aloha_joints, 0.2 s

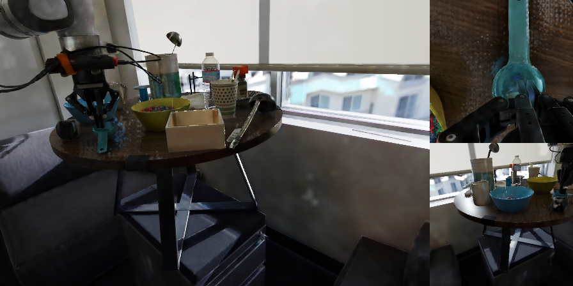R joints 1 -22 0 -144 0 123 -49, 415 9 46, 0 0 -100, -78 63 0, 8. Camera 74 -625 235, 74 55 -38, 58 -82 -6
[0.022, -0.389, -0.003, -2.520, 0.000, 2.149, -0.855, 0.09]

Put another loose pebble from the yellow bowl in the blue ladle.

[0.019, -0.365, -0.006, -2.521, -0.003, 2.172, -0.861, 0.00]
